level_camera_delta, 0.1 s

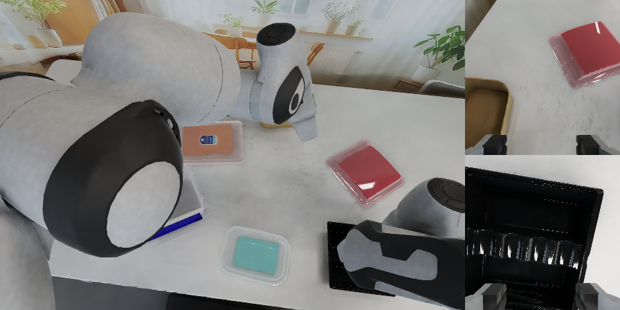R 328 680 123, 1 99 -15, 100 0 3, 54. L 182 616 469, 36 93 6, 18 0 -98, 53. Camera 768, 1 87 49, 100 -1 0

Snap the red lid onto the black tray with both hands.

R532506527504480500501 L487502484501495499501
